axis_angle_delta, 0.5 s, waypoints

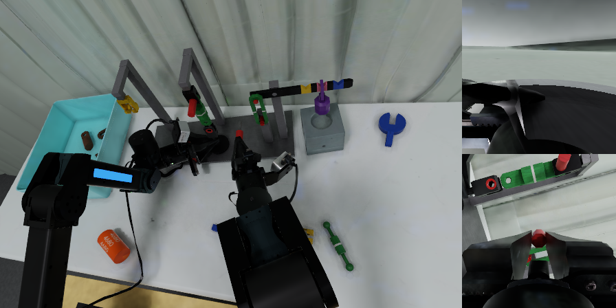R 484 12 157, 91 42 5, 6 -25 97, 16. L 560 123 41, 52 -84 -14, 85 52 -1, 13. Camera 165 -189 705, 45 32 -84, 20 -95 -26

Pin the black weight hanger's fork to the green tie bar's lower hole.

right position: 0.0 0.0 0.0; rotation: 0.26 0.38 0.88 0.1; gripper: 0.0
left position: 0.1 -0.1 1.5; rotation: 0.09 -0.96 0.28 0.2; gripper: 0.0
